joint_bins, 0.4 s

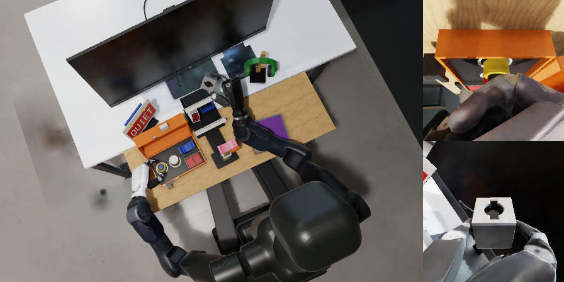R joints -42 -6 33 15 -21 19 -49, 590 -24 257, 82 56 -4, 43 -59 68, 45, tips 17 87 173, 17 147 187, 0 92 117, -19 97 120, -36 104 117. L joints -12 31 18 -7 24 6 -54, 415 279 79, 10 -76 -64, 99 10 4, 42, tips -4 89 165, -3 149 176, 10 97 113, 24 100 112, 41 104 109. Camera 177 167 1456, 18 -8 -98, -44 -90 0

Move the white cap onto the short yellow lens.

128 128 128 128 128 128 128 0 128 128 128 128 128 128 128 128 128 128 128 128 128 128 128 106 150 90 127 131 123 117 128 128 128 128 128 129 128 128 128 128 128 128 128 128 128 128
